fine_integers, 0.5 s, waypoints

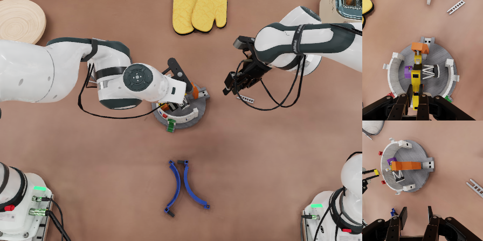R 361 -165 162, -23 47 -85, 34 -79 -52, 42. L 346 42 128, 34 -18 -92, -80 -57 -18, 16. Camera -143 -27 1090, 38 3 -92, 6 -100 0
36064,-16527,16167,-25517,-5323,1797,4243,34635,4151,12824,-27128,14592,-6114,1569

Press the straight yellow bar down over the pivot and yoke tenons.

36093,-16503,16136,-25532,-5353,1789,4273,35795,2588,11796,-26851,14631,-6541,66
